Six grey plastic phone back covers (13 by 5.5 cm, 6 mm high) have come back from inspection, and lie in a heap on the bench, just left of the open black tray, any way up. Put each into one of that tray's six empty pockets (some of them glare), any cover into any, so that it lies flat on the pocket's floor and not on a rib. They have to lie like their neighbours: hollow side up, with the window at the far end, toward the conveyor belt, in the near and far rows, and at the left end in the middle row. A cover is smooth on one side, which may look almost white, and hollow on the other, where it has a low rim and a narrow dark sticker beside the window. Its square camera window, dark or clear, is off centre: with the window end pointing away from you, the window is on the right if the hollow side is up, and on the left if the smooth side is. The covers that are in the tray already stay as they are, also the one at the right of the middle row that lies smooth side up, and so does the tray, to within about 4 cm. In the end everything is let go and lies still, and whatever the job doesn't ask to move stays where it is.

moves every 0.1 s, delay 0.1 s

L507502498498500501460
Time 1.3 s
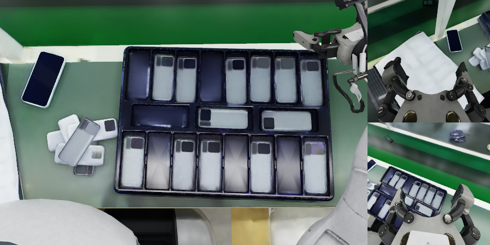C579 R568643330466558574591500542121e567651220 L346672302534559574591498459121e364657191

L514505496497500502460
L526509494494501503460e496492484
L533512492492501503474e493489481
L534512490492503504486
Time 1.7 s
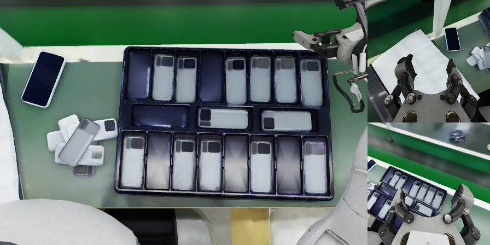C579 R568643330466558574591500542121e567651220 L354674300531565569592499460069e365656188

L534512490492502504495
L535511491491501504500
L538511491491502504500e492493494
L525507494495502502500e487490494
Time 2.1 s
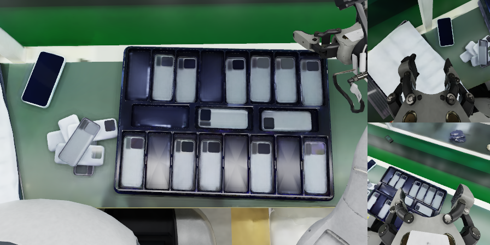C579 R568643330466558574591500542121e567651220 L367679296528574561591499460064e364654186

L525508493494502503500
L529511492492501504500
L538510492492503504500
L525505495495502503500e481490504
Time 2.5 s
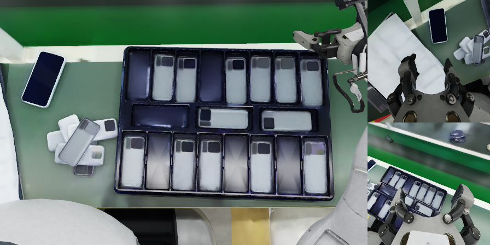C579 R568643330466558574591500542121e567651220 L378683293525582552591499458064e360652186

L526505496495502503500e475487508
L529510491492502505500
L537511490491502504500
L525505496495502502500e481493520
